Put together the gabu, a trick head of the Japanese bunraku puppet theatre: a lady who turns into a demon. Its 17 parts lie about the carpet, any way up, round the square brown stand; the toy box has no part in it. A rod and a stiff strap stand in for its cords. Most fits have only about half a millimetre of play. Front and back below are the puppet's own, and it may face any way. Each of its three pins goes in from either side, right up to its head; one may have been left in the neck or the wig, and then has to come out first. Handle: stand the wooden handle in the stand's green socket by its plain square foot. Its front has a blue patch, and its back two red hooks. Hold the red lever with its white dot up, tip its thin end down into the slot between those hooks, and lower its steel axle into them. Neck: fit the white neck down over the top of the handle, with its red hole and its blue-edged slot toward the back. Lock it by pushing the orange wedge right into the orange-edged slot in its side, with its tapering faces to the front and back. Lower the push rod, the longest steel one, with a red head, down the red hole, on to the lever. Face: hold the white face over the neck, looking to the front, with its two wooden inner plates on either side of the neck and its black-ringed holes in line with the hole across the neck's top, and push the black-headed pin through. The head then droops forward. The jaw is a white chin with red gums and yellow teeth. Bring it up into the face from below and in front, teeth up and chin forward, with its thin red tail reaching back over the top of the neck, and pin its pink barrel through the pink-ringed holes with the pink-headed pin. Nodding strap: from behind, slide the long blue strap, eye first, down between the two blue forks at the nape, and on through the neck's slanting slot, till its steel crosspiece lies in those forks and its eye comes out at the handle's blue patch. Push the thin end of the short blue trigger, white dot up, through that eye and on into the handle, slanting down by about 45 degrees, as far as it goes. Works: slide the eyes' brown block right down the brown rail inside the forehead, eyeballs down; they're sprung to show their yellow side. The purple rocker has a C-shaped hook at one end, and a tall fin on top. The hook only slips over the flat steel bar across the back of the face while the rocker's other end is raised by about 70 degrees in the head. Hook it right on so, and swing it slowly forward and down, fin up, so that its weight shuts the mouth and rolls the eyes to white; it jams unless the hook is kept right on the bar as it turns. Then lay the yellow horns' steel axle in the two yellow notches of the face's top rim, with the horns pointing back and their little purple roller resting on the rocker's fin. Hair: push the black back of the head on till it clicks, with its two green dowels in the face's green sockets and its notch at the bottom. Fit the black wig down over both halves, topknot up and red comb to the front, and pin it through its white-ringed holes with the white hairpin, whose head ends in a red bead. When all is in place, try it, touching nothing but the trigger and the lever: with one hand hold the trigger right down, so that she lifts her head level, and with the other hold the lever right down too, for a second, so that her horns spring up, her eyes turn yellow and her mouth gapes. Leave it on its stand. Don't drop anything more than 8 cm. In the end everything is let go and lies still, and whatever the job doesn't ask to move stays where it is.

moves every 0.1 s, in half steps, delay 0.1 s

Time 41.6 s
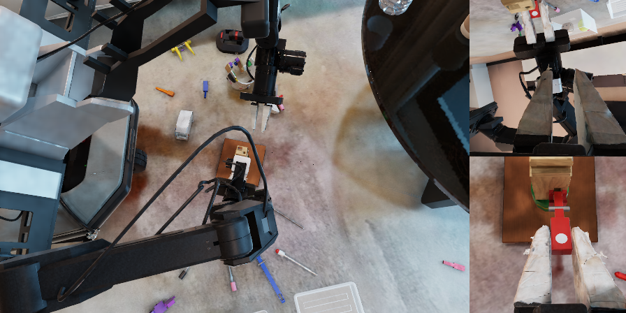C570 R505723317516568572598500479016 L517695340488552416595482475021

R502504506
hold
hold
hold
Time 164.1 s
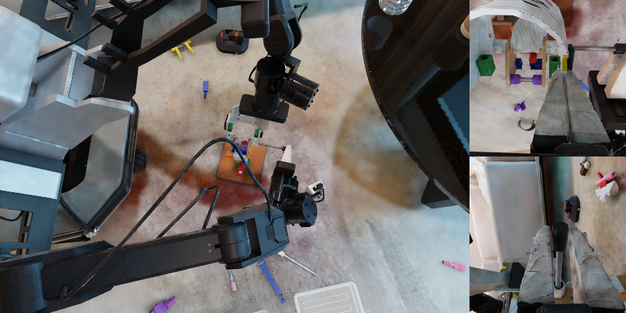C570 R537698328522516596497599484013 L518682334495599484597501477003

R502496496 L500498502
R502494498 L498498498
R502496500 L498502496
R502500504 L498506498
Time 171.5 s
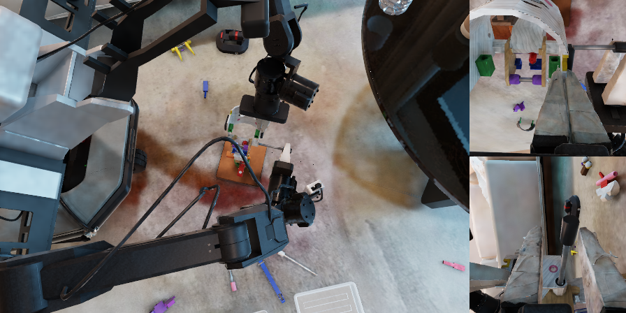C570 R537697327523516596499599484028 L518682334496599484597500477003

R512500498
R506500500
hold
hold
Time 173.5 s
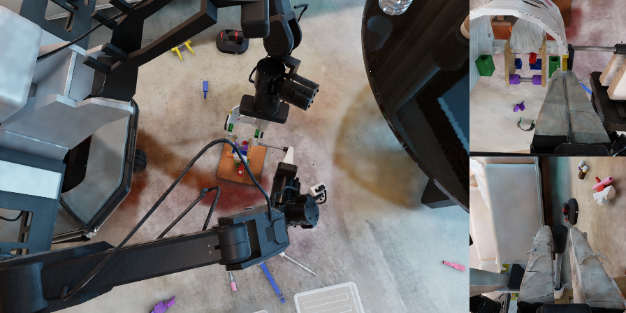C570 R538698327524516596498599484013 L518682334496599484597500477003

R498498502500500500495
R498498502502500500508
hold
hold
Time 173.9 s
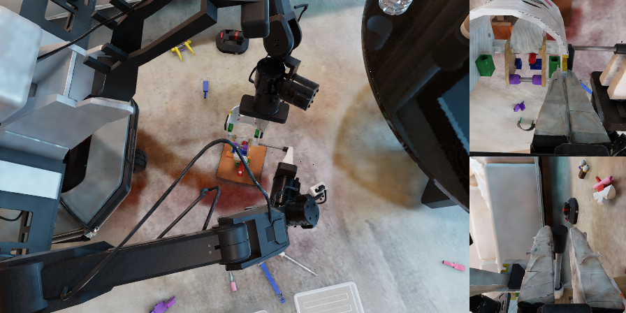C570 R538698327524516596498599484013 L518682334496599484597500477003

hold
hold
R500500498 L500500504
R498500494498500500500 L500498506
R498498496 L502496500
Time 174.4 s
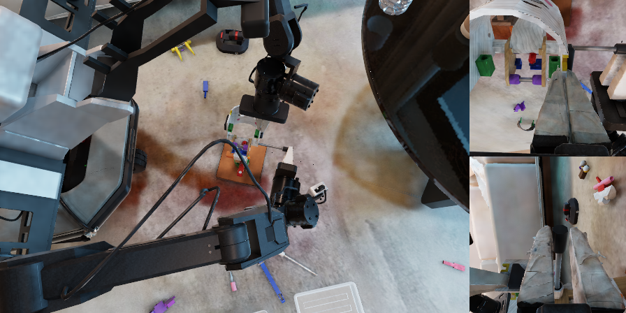C570 R538698327524516596498599484013 L518682334496598483597500476003

R500496500 L500494496
R502502504 L498502496
R500506506 L500508498
R494510504 L502504504
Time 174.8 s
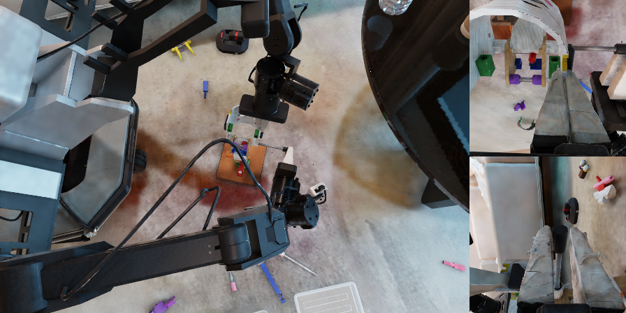C570 R538697327524516596498599484013 L518682334496599483597500477003

R494508500 L504498508
R492502498 L504496502
R494496496 L500496496
R494498500 L500502496
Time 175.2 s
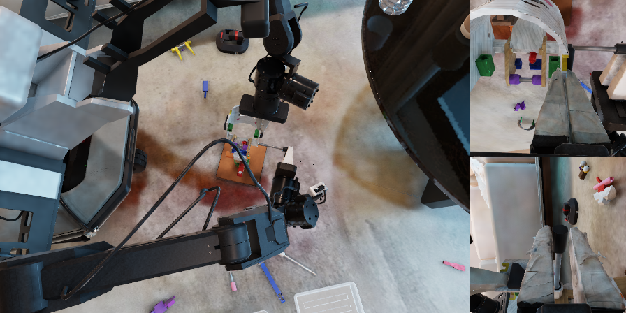C570 R538697326524516596499599483013 L517682334495598483597500476003

R494498504 L502510498
R494504508 L504504504
R494508510 L504498508
R492504506 L504498506
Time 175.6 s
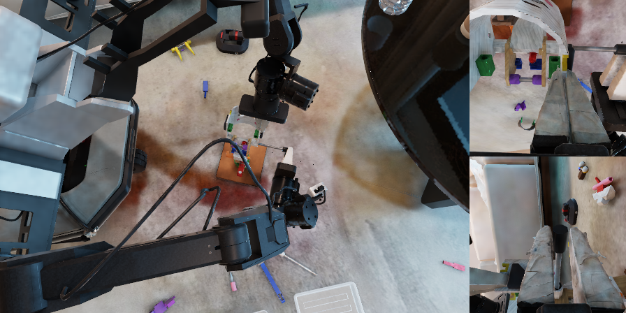C570 R538697326524517596499599483013 L517682334495599483597500476003

R490500504 L502502500
R492498502
R490502504
R490502504
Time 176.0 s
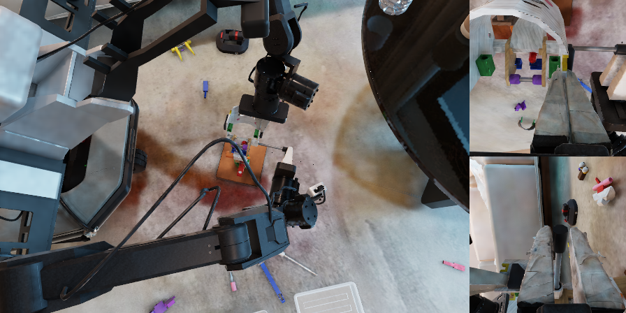C570 R538697326525517595499599483013 L517682334495598483597500476003

R490502504
R490502504
R492502504
R494500504
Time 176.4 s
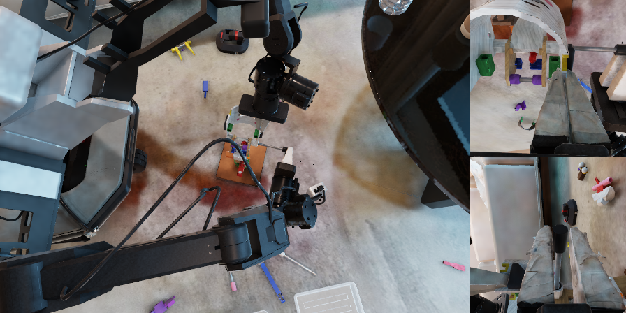C570 R538697326525517595499598483013 L517682334495598483597501476003

R494500504
R496498504
R496498504
R496500504
R496500504
R496498504
R496498502
R496500502
R496500502
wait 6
R500498500 L502502500
R502496498 L502506498
R502498502 L502502502
R502502506 L504498506
R500504504 L502496502
R498506502 L500496494
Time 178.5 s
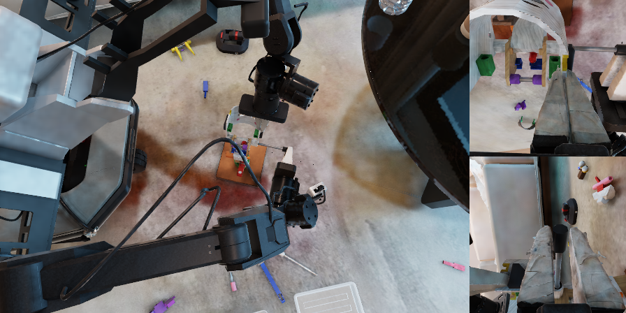C570 R538697326524517596499599483013 L517682334495598483597501476003

R496504498 L498502496
R494500494 L500506498
R494498496 L502502502
R496496500 L504498506
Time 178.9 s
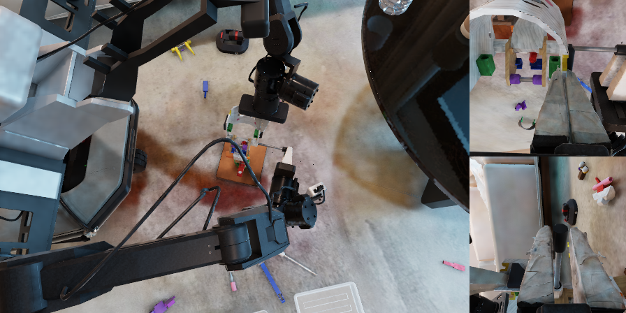C570 R537697326525517595499599483013 L517682334495598483597501476003

R496500504 L502496502
R496504508 L500496496
R496506506 L500504496
R494508504 L500508498
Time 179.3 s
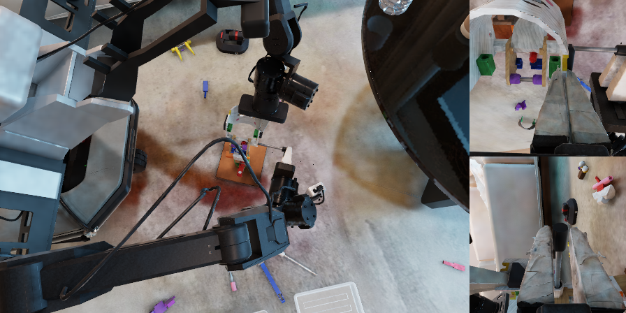C570 R537697326525517595499599483013 L517682334495598483597501477003

R494504502 L502502500
R492502502 L504498500
R492502502
R494502502
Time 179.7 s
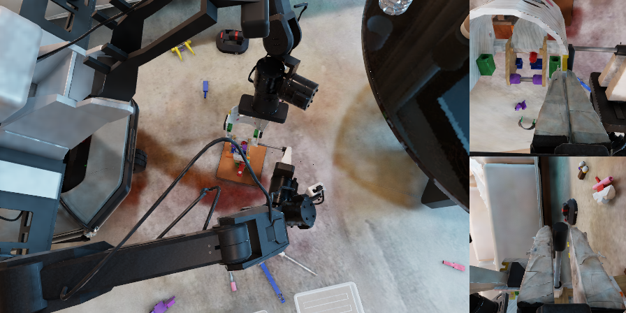C570 R537697326525517595500599483013 L517682334495598483597501476003

R494502502
R494502502
R494502504
R496502504
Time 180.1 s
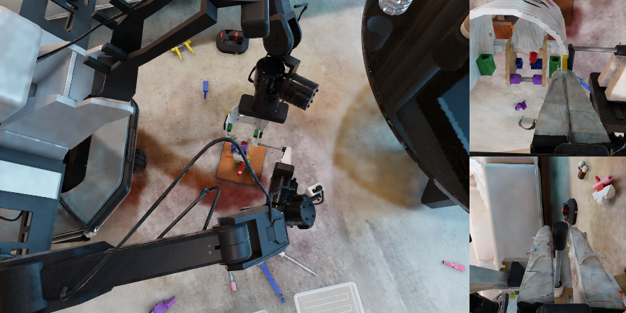C570 R536697326525517595499599483013 L517682334495598483597501476003

R496502504
R496502502
R496502502
R496502502
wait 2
R502498502 L500498498
R504494504502498500500 L500496496
R502500504 L500502498
R502506506 L500508500
R498506500 L500502502
R494504496 L500496506
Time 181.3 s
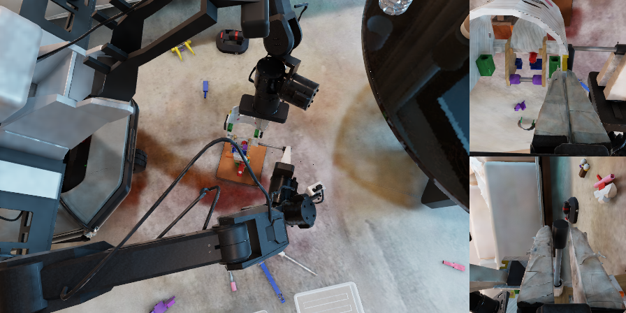C570 R537697327524516596499599484013 L518682334495598483597501477003

R494498494 L498496500
R496496494498500502500 L496498494
R496498500 L496504496
R496500506 L498508498
